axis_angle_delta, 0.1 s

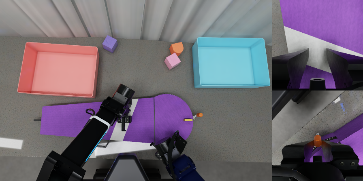R 163 -154 96, 0 1 -100, 65 76 1, 18. L 351 6 91, 0 -25 -97, -100 0 0, 31. Camera 307 -1 897, 17 -3 -98, 1 -100 3

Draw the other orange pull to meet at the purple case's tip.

right position: 0.3 -4.5 -0.2; rotation: -0.06 -0.06 -1.00 9.2; gripper: 0.0
left position: 0.1 -0.1 -1.1; rotation: 0.77 -0.40 -0.50 0.5; gripper: 3.2
